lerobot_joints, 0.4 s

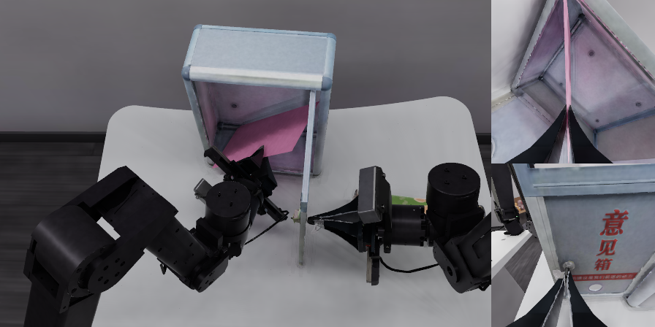R joints 18 113 28 66 -64 -19, 281 -55 141, 12 98 -15, 99 -13 -3, 4. L joints -40 126 45 68 -24 -138, 416 34 111, 93 -27 -25, 37 61 70, 1. Camera -4 -1 845, 48 7 -88, 2 -100 -7
{"right_j1.pos": 17.6, "right_j2.pos": 112.5, "right_j3.pos": 28.3, "right_j4.pos": 65.6, "right_j5.pos": -64.2, "right_j6.pos": -18.5, "right_grip.pos": 5, "left_j1.pos": -40.1, "left_j2.pos": 125.6, "left_j3.pos": 44.6, "left_j4.pos": 68.3, "left_j5.pos": -24.3, "left_j6.pos": -138.0, "left_grip.pos": 2}

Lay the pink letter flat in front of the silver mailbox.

{"right_j1.pos": 17.6, "right_j2.pos": 112.5, "right_j3.pos": 28.3, "right_j4.pos": 65.6, "right_j5.pos": -64.2, "right_j6.pos": -18.5, "right_grip.pos": 0, "left_j1.pos": -35.6, "left_j2.pos": 116.2, "left_j3.pos": 40.9, "left_j4.pos": 63.8, "left_j5.pos": -12.9, "left_j6.pos": -150.9, "left_grip.pos": 0}
